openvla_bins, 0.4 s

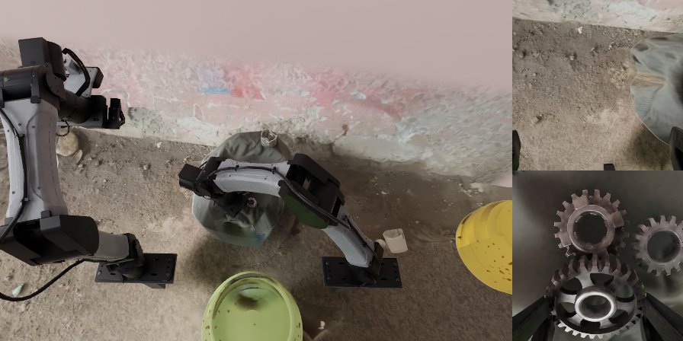R -70 95 936, 15 28 95, 74 61 -29, 57. L -368 -122 726, 1 3 100, 100 2 -1, 98. Camera 886, 1 -49 -87

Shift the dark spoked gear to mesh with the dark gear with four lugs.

124 119 106 123 125 128 115 128 128 128 128 128 128 255
